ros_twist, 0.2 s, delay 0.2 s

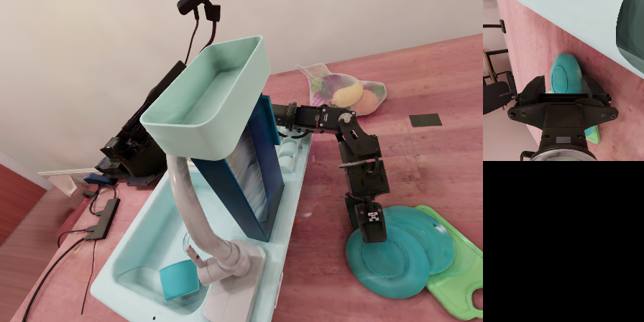R 504 -180 41, 13 -77 -63, -5 63 -78, 53. Camera 440 -325 378, -32 62 -72, 94 15 -29

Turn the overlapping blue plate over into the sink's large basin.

twist: {linear: {x: -0.004, y: -0.007, z: 0.000}, angular: {x: 0.00, y: 0.00, z: 0.00}}
gripper: {position: 0.053}
